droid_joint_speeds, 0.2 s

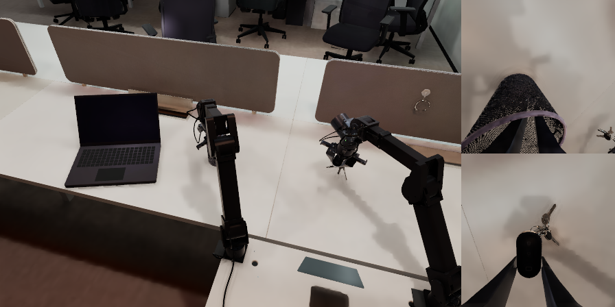R joints 40 132 128 -68 10 56, 416 14 96, 31 7 -95, -27 -95 -16, 35. L joints 30 120 102 -61 16 -17, 408 482 63, 24 -17 -96, 68 -67 29, 9. Camera -523 171 939, 71 20 -68, 27 -96 0

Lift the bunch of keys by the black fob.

[-0.11, -0.15, -0.29, 0.46, -0.47, 0.14, 1.00, 0.00, 0.00, 0.00, 0.00, 0.00, 0.00, 0.82]
